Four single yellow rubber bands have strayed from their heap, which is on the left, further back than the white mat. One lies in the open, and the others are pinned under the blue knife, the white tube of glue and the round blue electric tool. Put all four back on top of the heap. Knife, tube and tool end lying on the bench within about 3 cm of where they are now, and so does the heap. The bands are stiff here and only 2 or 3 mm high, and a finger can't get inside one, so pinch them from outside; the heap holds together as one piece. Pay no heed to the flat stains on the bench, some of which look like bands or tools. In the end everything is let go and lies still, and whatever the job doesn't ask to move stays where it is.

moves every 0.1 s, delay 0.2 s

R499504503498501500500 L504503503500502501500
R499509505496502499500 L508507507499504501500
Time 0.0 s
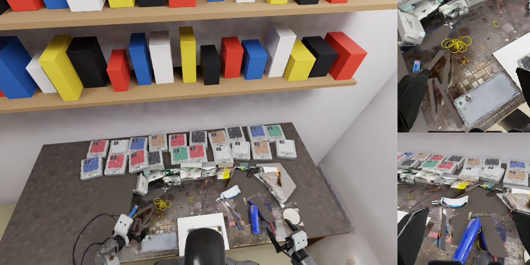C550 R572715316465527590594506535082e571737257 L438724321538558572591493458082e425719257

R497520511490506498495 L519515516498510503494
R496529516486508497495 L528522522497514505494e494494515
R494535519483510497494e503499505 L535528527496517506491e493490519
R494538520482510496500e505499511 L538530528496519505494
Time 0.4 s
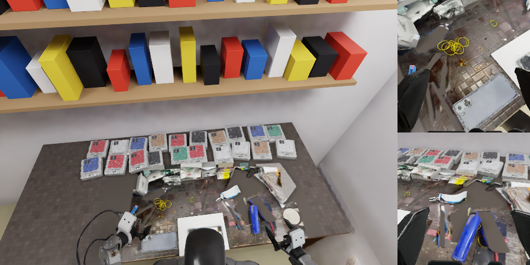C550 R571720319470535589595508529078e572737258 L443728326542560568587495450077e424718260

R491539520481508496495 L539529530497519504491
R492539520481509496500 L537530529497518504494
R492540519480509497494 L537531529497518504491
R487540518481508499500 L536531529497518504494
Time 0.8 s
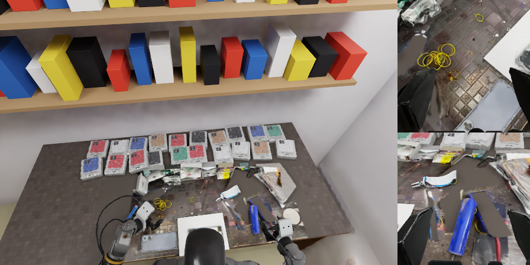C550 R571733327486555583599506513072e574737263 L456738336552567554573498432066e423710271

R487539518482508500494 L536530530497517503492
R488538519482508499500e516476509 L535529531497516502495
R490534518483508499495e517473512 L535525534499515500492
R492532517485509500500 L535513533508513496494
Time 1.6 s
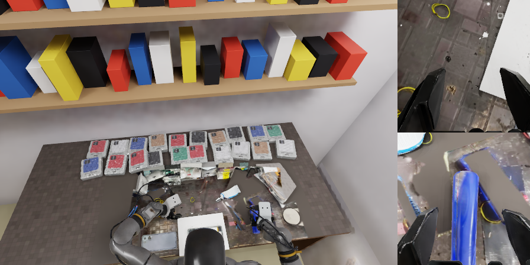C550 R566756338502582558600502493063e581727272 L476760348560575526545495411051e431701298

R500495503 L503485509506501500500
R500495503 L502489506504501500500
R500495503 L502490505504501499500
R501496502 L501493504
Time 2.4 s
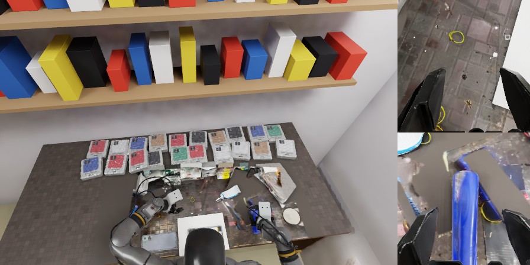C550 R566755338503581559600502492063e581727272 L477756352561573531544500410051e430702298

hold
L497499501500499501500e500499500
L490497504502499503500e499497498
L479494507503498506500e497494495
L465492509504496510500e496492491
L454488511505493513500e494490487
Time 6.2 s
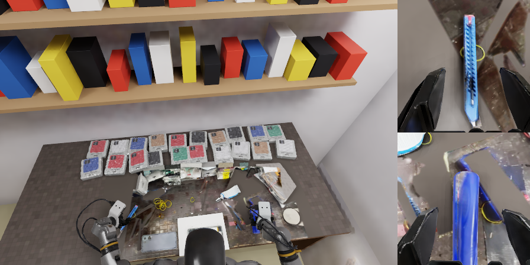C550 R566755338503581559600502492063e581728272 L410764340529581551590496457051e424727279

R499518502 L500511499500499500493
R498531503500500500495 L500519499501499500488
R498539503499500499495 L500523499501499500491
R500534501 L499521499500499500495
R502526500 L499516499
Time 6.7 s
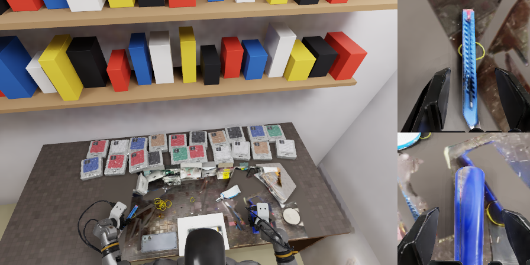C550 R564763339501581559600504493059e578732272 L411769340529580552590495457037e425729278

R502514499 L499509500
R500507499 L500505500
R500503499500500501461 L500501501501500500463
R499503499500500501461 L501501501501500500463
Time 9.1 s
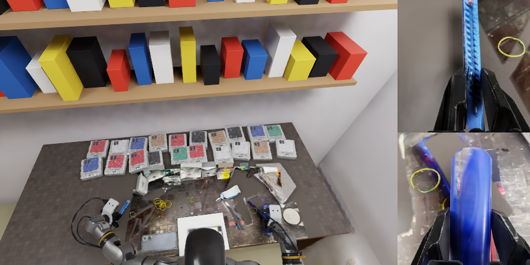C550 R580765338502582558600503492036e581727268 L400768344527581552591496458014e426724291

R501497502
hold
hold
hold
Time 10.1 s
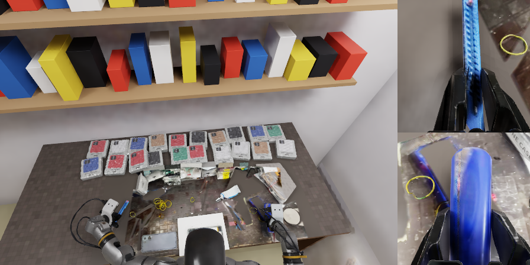C550 R583764339503580559600502492036e581727268 L399768344523582553593496465014e426725290

R502516497 L499514500501495500490
R500511498 L499508501
R499507498 L500504501
R499504498499500501520 L499501500500500500520
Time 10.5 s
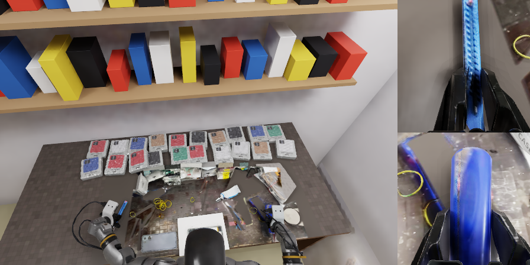C550 R584768339503580559600502492036e581727267 L398773344519581555596496472014e426727289

R498502498499500501520 L500501500500500499520
R499503498499500501516 L500501500500500500516
R499503498
R499503498
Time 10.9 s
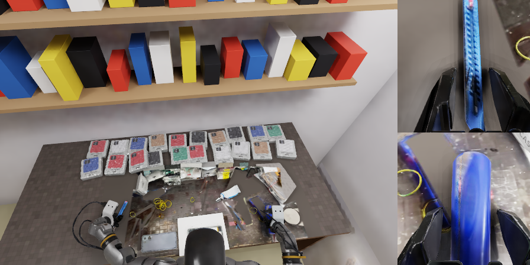C550 R584769339503580559600502492055e581727267 L398773344519581556596496472032e426727289

R499502498
R498502498
R499502498
hold
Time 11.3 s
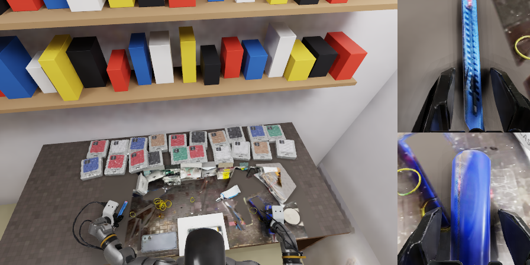C550 R584769339503581559600502492055e581727267 L398773344519581556596496472032e426727289

hold
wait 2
R499492501 L501494500
R497485502 L502488500499501500500
R491471505 L508480500499506500500
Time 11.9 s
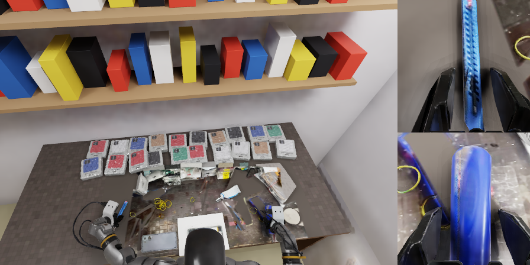C550 R584769339503581558600502492055e581727268 L398772344519581556596496472032e426727289

R487460510500500500500 L513474501500510500500
R472468516498499500500 L524482502500516500509
R462481519497498500500 L532491503500520500509
R459505516495498501500 L533499503500521500510
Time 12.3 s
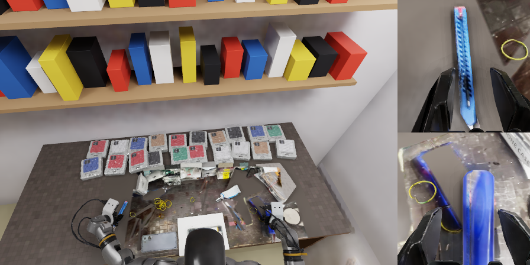C550 R579758343503581559600502492055e581727273 L402766344524582552593497464036e425726287

R465521511494498500500 L532502502500520500505
R478525506495499500500 L523502501500514500500
R488520505 L516501500500510500500e498494498
R498510503 L509500500500505499500e498493498
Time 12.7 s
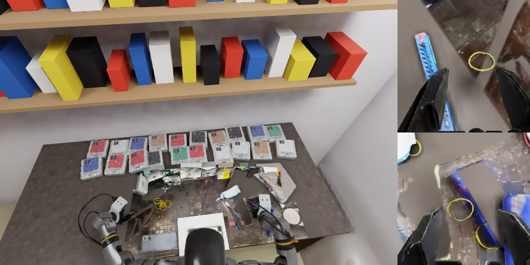C550 R566761348500583555600504495055e579730282 L412766345534582546583497444045e425726286

R500503503 L505499500
R500500502 L503499502
R500499502 L500498501
R500499502 L499498501
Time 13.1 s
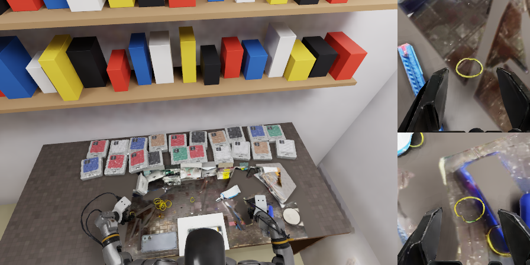C550 R566764348501584554600502494055e578732282 L414767344537582543580495441045e424725285

L499498501
L500498501
hold
hold
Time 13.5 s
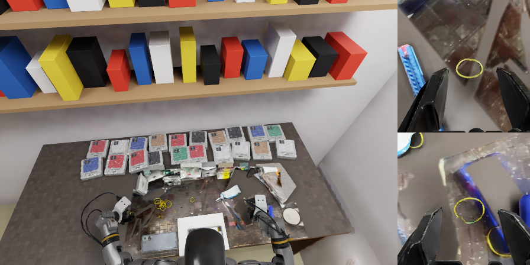C550 R566764348502584555600502494055e577732283 L414767345537582544580496441045e424725286

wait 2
R500502500500503500500 L500505501
R500505501500506500500 L500511502
R501509501500512500500 L500517502
R500512501500515501500 L500520500
R500513501500514501500 L500518499
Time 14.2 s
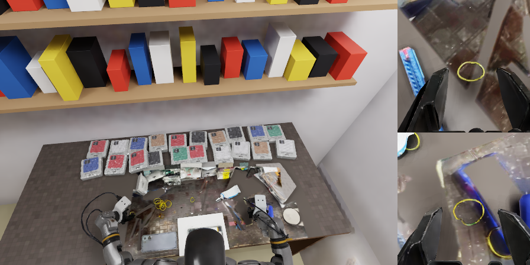C550 R566765349506583555599501488055e576734283 L415769346538581545580496441045e425726286

R500512500499510500500 L500515499
R501512499499506499500 L501510499
R502511498499503499500 L501506499
R502507498 L501503499
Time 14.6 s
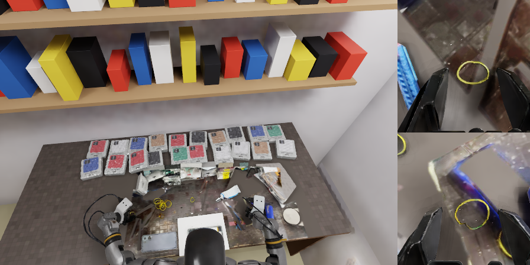C550 R565769350512584554597503475055e573738283 L414773346537581545581496441045e426728287

R500504498 L501503499
R499502499 L501503499
R500502498 L501502499
R500502498
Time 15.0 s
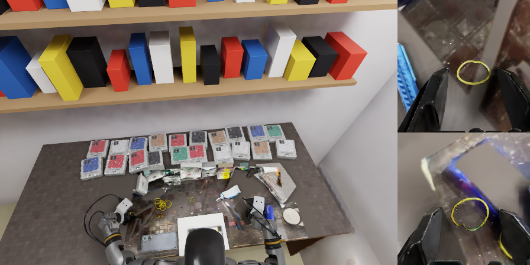C550 R566771350513583553596502473055e572739283 L414773346537581544580496441045e426728287

R500501499
R500501499
hold
hold
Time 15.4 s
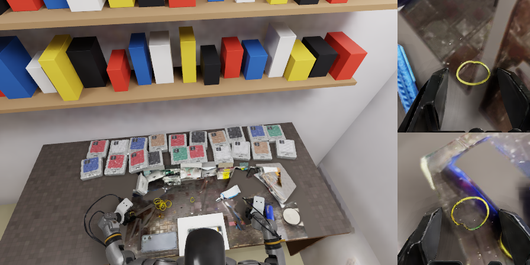C550 R566771349513584553596502473055e573738282 L415773346537582544580496440045e426728287

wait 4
R499500500500490500500
R499500500500480500500
R499501500500483499500
R500502501500492500500
R499502502
R500502500
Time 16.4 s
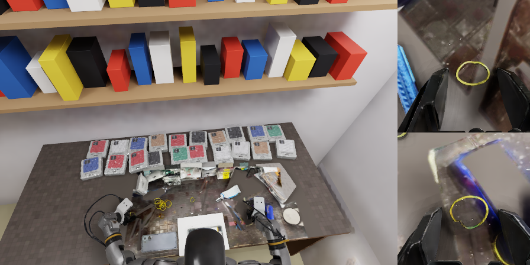C550 R566771349504583555599501490055e576735281 L415773346537582544580496440045e426728287

hold
hold
R500502499499500500495 L499501499500500500495
R500502499499500500495 L500501500500500500495
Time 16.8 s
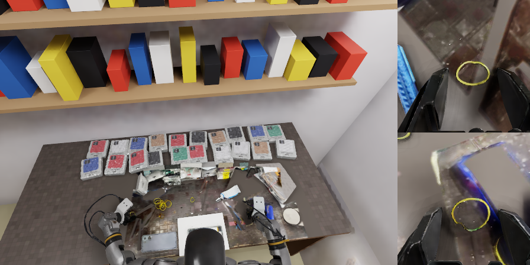C550 R566771349504583556600502491055e576735281 L415773346537582544580496440045e426728287

R500502499499500500495 L500501500500500500495
R499502499499500501495 L500501499500500500495
R499501499499500501495 L501501499500500500495
R499501499499500500495 L501501499499500500495
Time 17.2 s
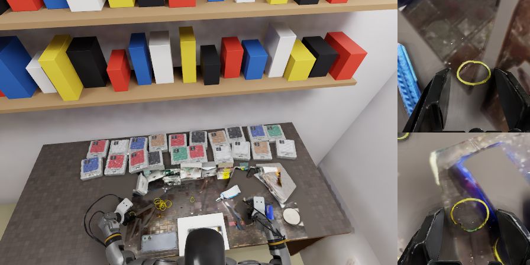C550 R566771350504583556600501490049e576735281 L414773346536582545580497441038e426728287

R499501499499500500495 L501501500499500500495
R499501499500500500495 L501501500499501500495
R499501499500500501495 L501501499500501500495
R500501499500500500495 L501501499500501500495
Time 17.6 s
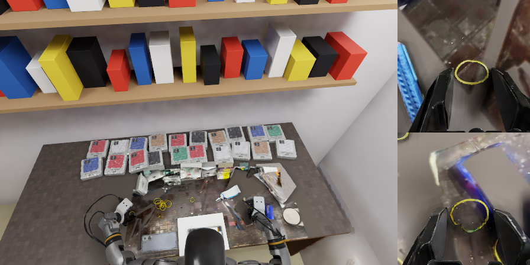C550 R566771350504583555600501490043e576735282 L414773346536582545581497441035e426728287

R499501499499500500495 L501500500500500499508
R499501499500500500495
R499501499500500500495
R500501499500500500495
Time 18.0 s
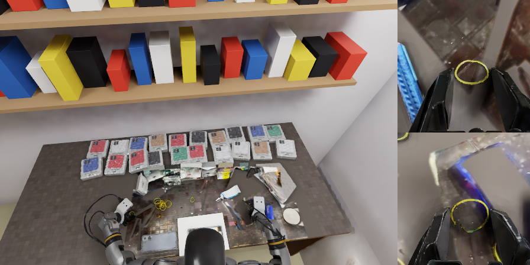C550 R566771350504583556599501490038e576735282 L414773346536582545580497441035e426728287

R500501499499499500495
R500501499499499500495
R500499499499500500508 L501499500
R500498500 L501498500
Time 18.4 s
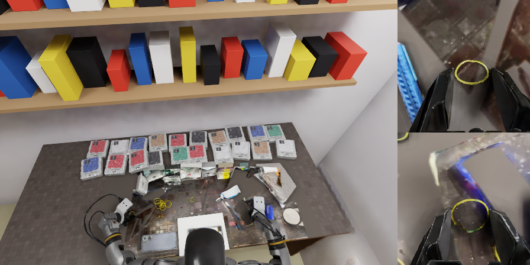C550 R566771350504583556599501490037e576735282 L414773346537582545580497441035e426728287

R500495500 L500495500
R500492500 L499492500
R501486501 L498486500
R501479503 L497480502
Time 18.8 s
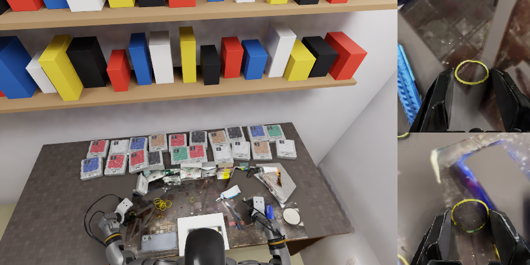C550 R565771349504584554600502490037e576735282 L415773345538582543580494441035e426727287

R502473506504500500500 L497474505503500502500e494482496
R503469508505501500500 L496470507505500502500e494480497
R503476508505501499500 L497478506504500502500
R502483507504501500500 L499486507504500501500
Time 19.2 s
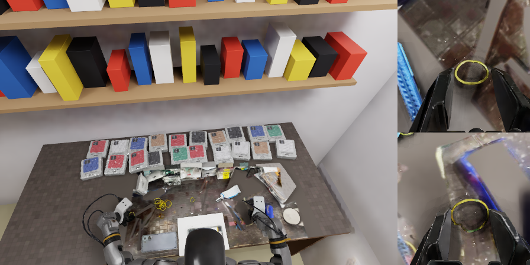C550 R565767347503586552600502491037e576734283 L414768344538583541580493441035e425725286

R503488507504501499500 L497489507504500502500
R503489508504501499500 L496489507504500503500
R504489508505502499500 L496489507504500503500
R504490508505502499500 L496489507504500503500
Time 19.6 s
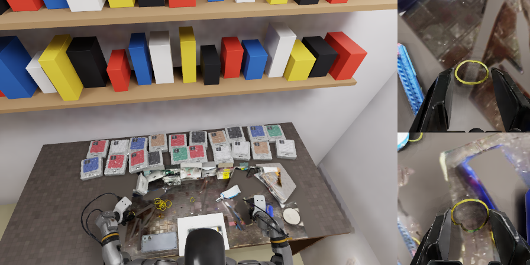C550 R565765347502586552600502492037e577733283 L415768344539583541580492440035e424723286

R503492506504502500500 L497492505504500501500
R502495504 L498495504
R501497502 L498497502
R501498501
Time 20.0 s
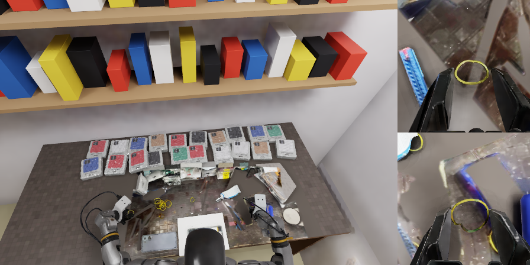C550 R565763349503584554600503491037e577733284 L415765345537582544580496440035e424722286

hold
hold
hold
hold
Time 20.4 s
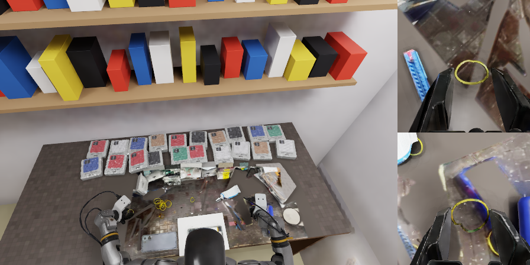C550 R565763349503583555600502491037e577732284 L414765346537582544580496440035e424722286

R495495500500499500500
R491490500500497500500
R473490501500493501500
R460495501500489501500
R441500501500484501500
R432502501500482501500
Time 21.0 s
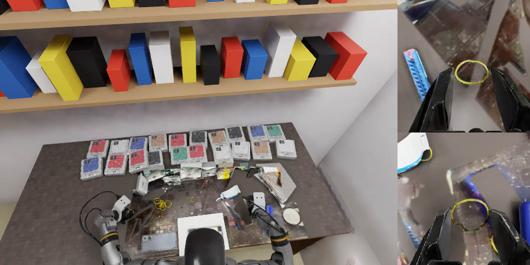C550 R559759350501582557600502496037e576732287 L414765346537582544580496440035e424722286

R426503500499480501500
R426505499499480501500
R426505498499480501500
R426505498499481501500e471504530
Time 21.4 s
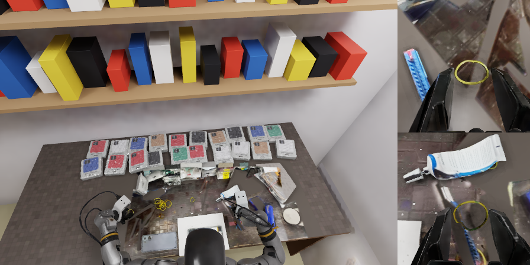C550 R536758351488581557598503517035e570735296 L414765346537582544580496440035e424722286

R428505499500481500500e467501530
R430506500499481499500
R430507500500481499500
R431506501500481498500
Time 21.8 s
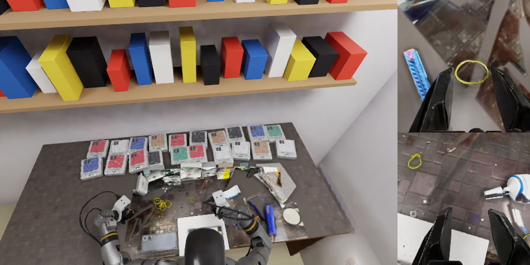C550 R510758351473580554592505539035e558736306 L414765346537582544580496440035e424722286

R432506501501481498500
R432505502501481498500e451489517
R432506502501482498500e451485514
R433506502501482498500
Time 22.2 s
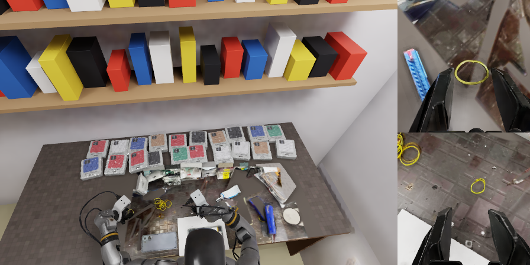C550 R485758351460579547580505559035e543733314 L414765346537582544580496440035e424722286

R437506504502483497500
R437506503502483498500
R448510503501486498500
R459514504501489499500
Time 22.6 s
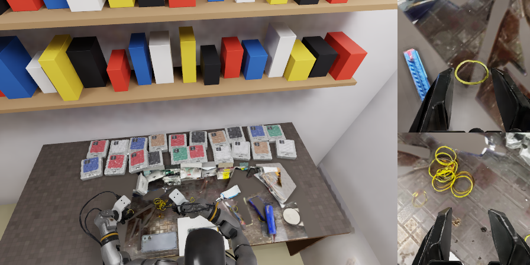C550 R461758351451578538565504576035e526725317 L414765346537582544580496440035e424722286

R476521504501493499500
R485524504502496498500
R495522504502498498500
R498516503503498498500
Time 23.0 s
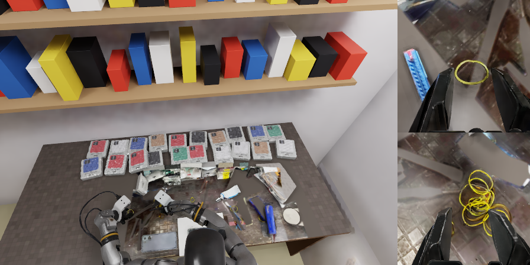C550 R449764351447578532557505582035e514719314 L414765346537582544580496440035e424722286

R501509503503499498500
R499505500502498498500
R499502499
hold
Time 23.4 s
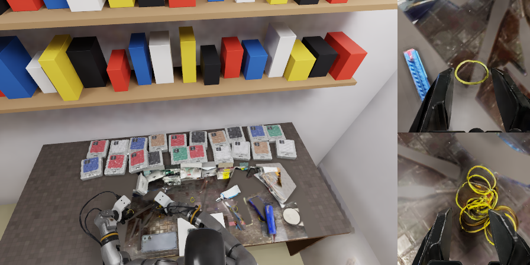C550 R449767351447578533557504582035e511719312 L414765346537582544580496440035e424722286

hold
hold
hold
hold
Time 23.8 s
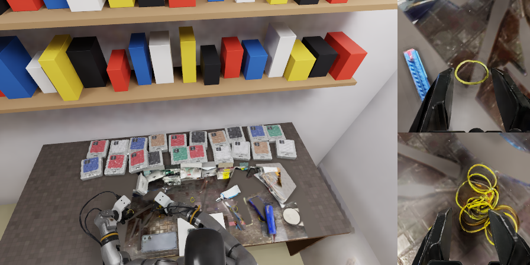C550 R449768351447578533556503583035e511719311 L414765346537582544580496440035e424722286

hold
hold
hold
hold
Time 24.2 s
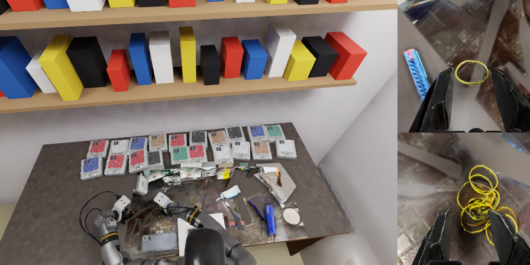C550 R449767351447578533556502583035e511719312 L414765346537582544580496440035e424722286

R502493500
R504486500
R513476498
R520472494497499500500
R540479492497497500500
R551488487496495500500
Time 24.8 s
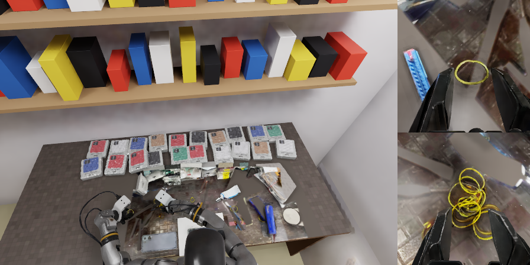C550 R454761354449578536557499582035e519719316 L414765346537582544580496440035e424722286

R564495488497495499500
R564493487498493500500
R566493488498493500514 L507500503499499500500
R567493488498493500500e561502484 L513500506e499495499
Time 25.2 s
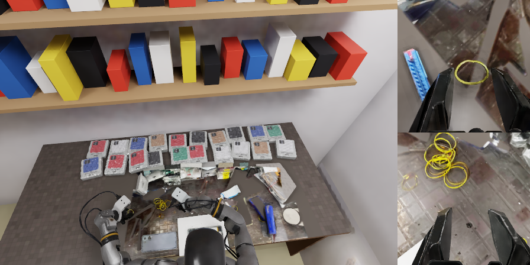C550 R478760353451581532555500584035e540722319 L414765346537582544580496440035e424722286

R566493489498494500500e557497478 L530499514500498500500e500498501
R568493494500495500495 L543500520
R571492498501496500495 L556501525500497499500
R568493497500494501500 L559501527499497499500
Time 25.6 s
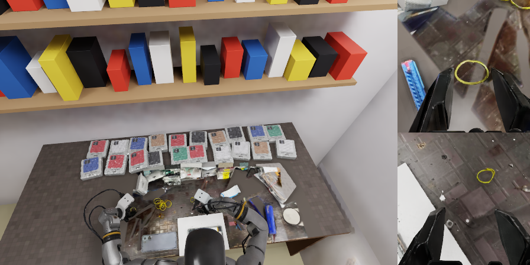C550 R504760350452584526550502586047e561721313 L422764350535582545581497442035e424722287

R566495496500494500500 L552504521498497500500
R565495497500494500500 L542508516497497500500
R556501499501496500500 L526515509498498501500
R547507501 L517518506
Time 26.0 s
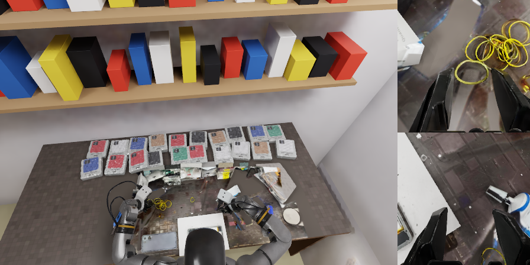C550 R529759348452585521545503589044e576714303 L440765359535581547583496444035e427726293

R529510502501499500500e505507489 L508516503
R520509504e502509494 L505513503
R510503506 L502507502
R506497506503501500500 L502503502
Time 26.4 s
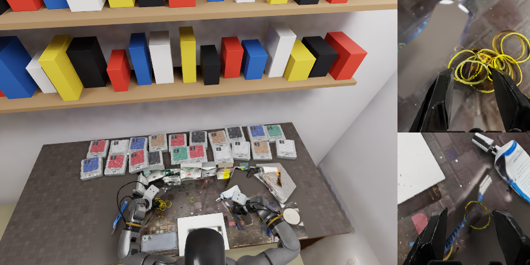C550 R541764347451586518542505591044e579713297 L444770360534582546583495445035e430729296

R504496504 L502500502
R503496503 L502500502
R503496503 L502500502
R503496503 L503500502
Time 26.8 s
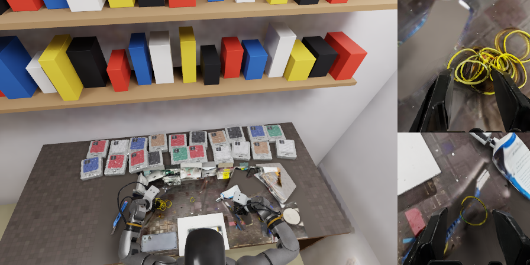C550 R542764348452586519542503591044e579715297 L444771360534582546584496445035e430730296

R503497503 L502499501
R502498502 L502499501
R502499501 L501499501
hold
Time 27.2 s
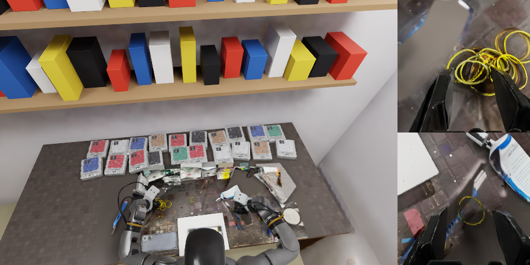C550 R542764348452585521543502590044e579715297 L444771361534582546583496445035e430730296

hold
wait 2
R500501500500496500500 L500499500500499500514
R499503500500492500500 L501498500500500500512
R499508500500483500500 L500499500500500500507
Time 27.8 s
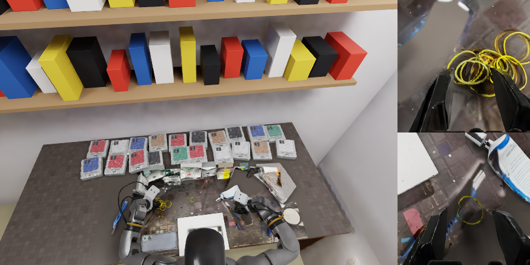C550 R542763348451585520542502591044e579715297 L444771361534582546583496445039e430730296

R498511500500476500500
R500513500501472499500 L498494499
R502513499500472499500 L496488499500499500500
R503513498500477498500 L487481495500497499500
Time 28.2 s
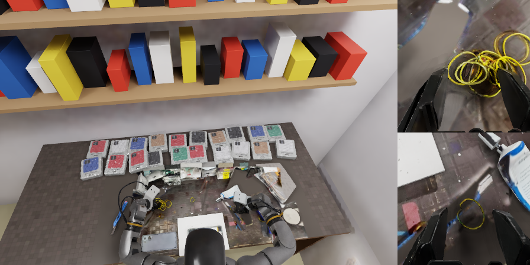C550 R541766349446584509519502598044e576718301 L444771361534582546583497445046e430730296

R503512499500482498500 L479479492500496499500
R503511498500490498500 L464486487500493499500
R501511499500495499500 L454494483500491499500
R501507499 L443498481501489498500
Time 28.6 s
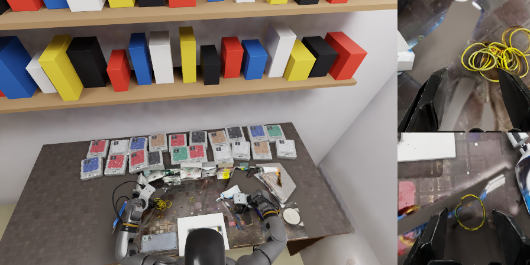C550 R542770348446584497497502600044e571721306 L436765358531582548586498449046e427726293

R499505499 L439495482503489498500
R499503498 L438495482503489499495
R498503498 L439495482503489500495
R498502498 L447497483502490500500
